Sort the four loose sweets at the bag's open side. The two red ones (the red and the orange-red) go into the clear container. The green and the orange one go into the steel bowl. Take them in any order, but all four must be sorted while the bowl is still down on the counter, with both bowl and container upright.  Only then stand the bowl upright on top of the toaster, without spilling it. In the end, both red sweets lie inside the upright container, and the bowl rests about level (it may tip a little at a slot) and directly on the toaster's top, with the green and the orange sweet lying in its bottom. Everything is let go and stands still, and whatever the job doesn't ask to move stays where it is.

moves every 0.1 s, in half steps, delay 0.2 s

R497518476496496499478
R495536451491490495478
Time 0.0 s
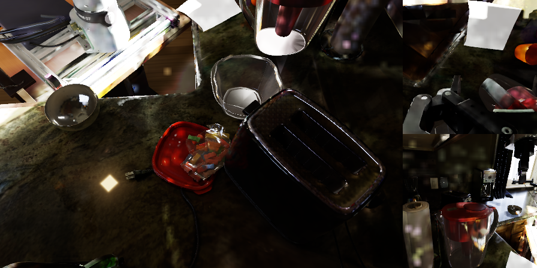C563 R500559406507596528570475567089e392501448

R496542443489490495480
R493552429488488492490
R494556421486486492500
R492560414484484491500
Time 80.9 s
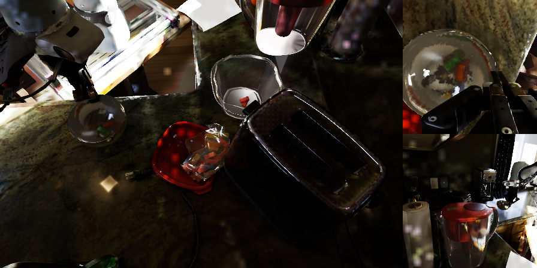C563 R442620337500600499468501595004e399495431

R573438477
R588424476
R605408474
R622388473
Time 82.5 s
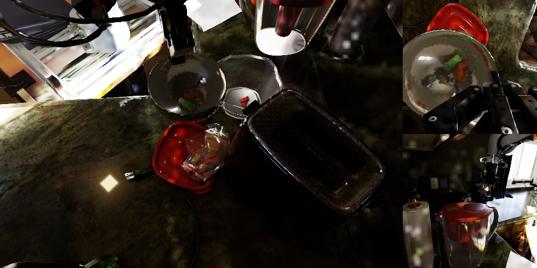C563 R495579329500600498470502595004e416491419

R616460488
R617470490
R614474494
R614484495
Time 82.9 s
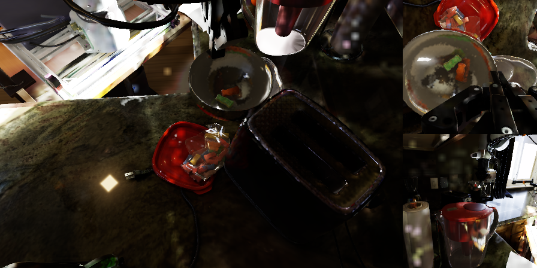C563 R510575326500600498470502595004e427492414

R607492498
R596494499
R575490501
R557494504
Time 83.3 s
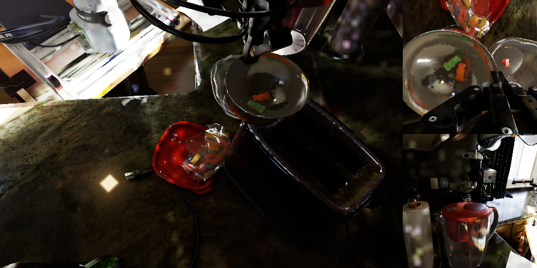C563 R522578324499600498470501595004e437493410

R546498507
R538500511503498497497
R538498511504498495497
R538496511502498494497
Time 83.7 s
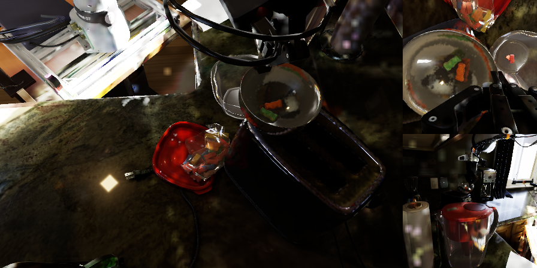C563 R525581323497600499470500595004e442495408

R539492509502498492497
R538492511502496492497
R537498511502496492497
R536498512502496492497
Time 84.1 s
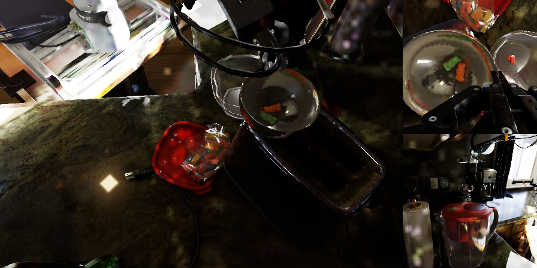C563 R526583323496600499470500595004e443495407

R534500512502496492497
R533502514502496492497
R532502513504496493497
R531502515504496495497
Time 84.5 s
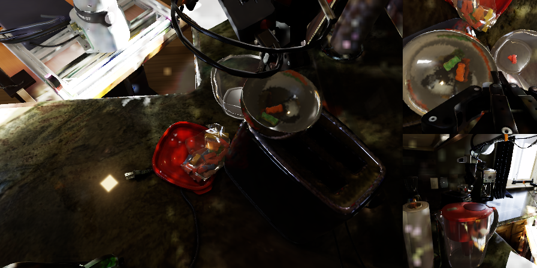C563 R526583323497600498470501595004e443495407

R529502517504496495497
R529502515504496495497
R529502515504496495497
R527502514504496495497
R519502512
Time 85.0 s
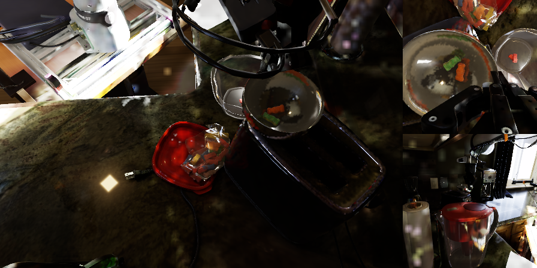C563 R527583323498600499470501596004e443495407

R516502509
R512502508
R510502507
R508502507
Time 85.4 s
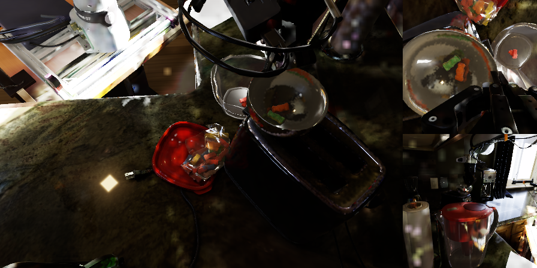C563 R529583324499600499470501595004e444495407

R509502505
R509502505502496499529
R509502505502496499529
R509500505502496501526
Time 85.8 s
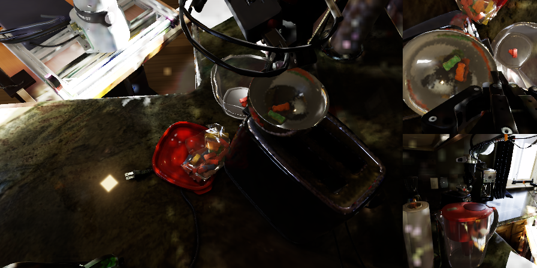C563 R529583324500600499470501595006e444495407

R504494501500498500518
R503484497499500498509
R500482494
R499484496
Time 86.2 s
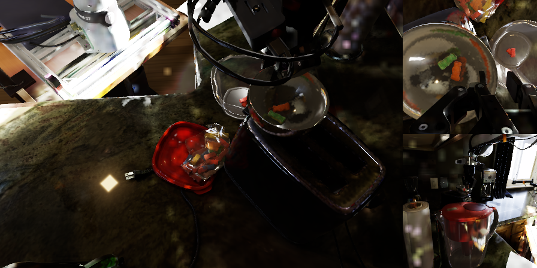C563 R530586325499600501469499595033e445496407

R496488499
R494492500
R494496500
R493500502
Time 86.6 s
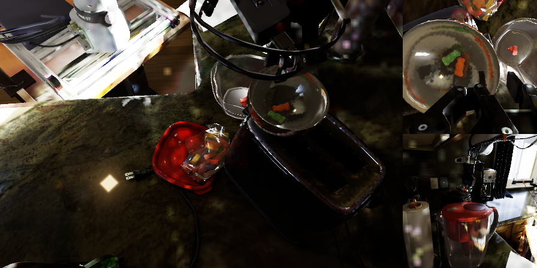C563 R531584324500600500469500595033e445496407

R493502502
R494480505
R494458505
R482440518
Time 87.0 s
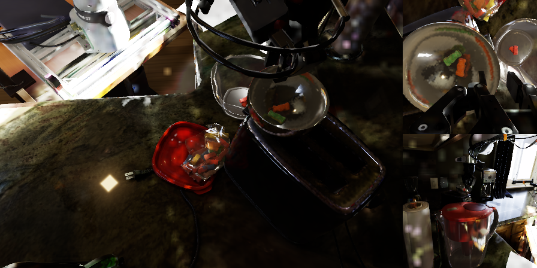C563 R531583324501600500469501595033e444495407

R469428528
R460438538
R457454542
R457474540
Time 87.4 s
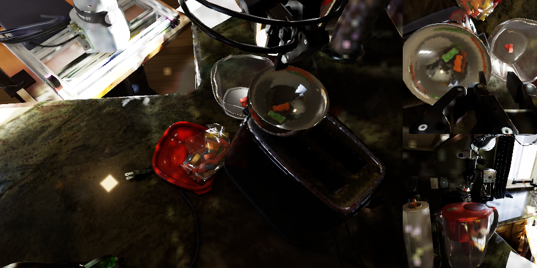C563 R528574326502600501469500595033e440494409

R462488537498500506500
R465496534498502508500
R471498529498502508500
R474500526498502508500
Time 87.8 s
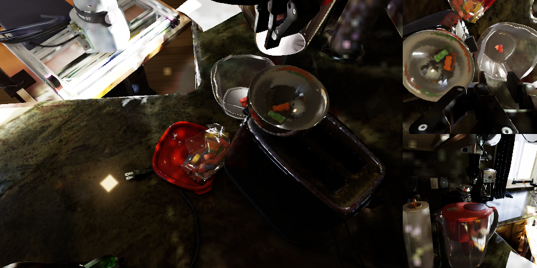C563 R524570330503600501468500595033e434492412

R476498524496504505500
R476498524496504505500
R477496522496504505500
R480498519496504505500
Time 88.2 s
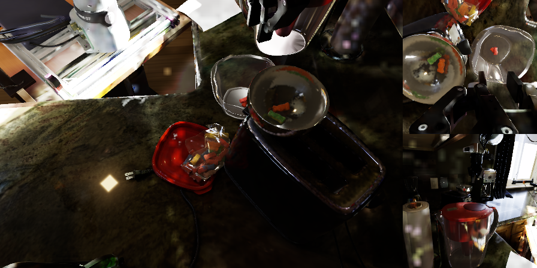C563 R522569333502600501468499595033e431492413

R483500514496504505500
R488502511498504506500
R491504510498504508500
R491504508498504508500
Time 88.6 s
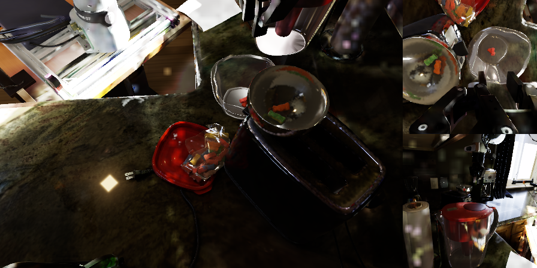C563 R520568334503600501468500595033e429492414

R491504508496504507500
R494504507496502505500
R496502505
R497500503
